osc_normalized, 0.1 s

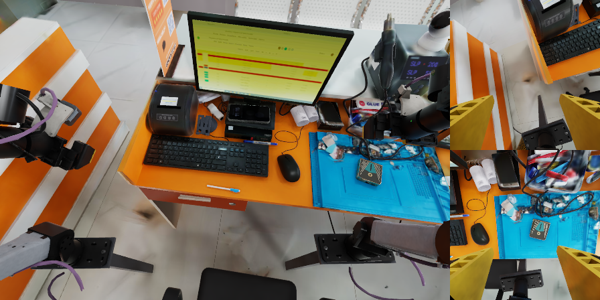R 253 -473 208, 32 -3 -95, -16 -99 -2, 93. L 219 348 248, 54 -8 -84, -40 -90 -18, 93. Camera -84 -22 707, 52 -1 -86, -2 -100 1

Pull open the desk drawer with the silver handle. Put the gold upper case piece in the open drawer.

[-0.019, -0.049, -0.140, 0.013, 0.038, -0.071, -1.00, -0.059, -0.114, -0.070, 0.027, -0.091, -0.160, -1.00]
